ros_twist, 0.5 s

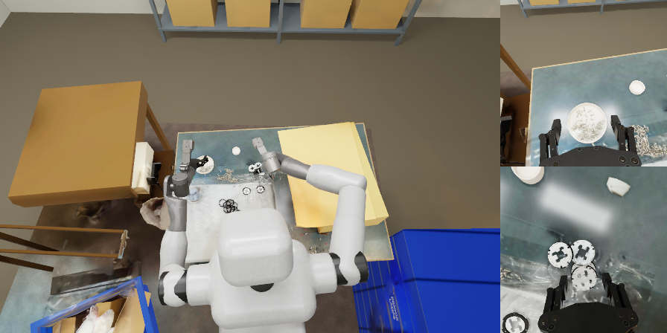R 531 -75 18, 34 10 -93, 30 -95 1, 52. L 571 220 140, 80 -14 -59, -17 -99 1, 72. Camera -84 20 1268, 46 -3 -89, -10 -99 -2

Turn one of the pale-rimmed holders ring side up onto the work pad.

right_twist: {linear: {x: 0.000, y: -0.001, z: -0.013}, angular: {x: 0.00, y: 0.00, z: 0.00}}
right_gripper: {position: 0.029}
left_twist: {linear: {x: 0.000, y: 0.000, z: 0.000}, angular: {x: 0.00, y: 0.00, z: 0.00}}
left_gripper: {position: 0.072}
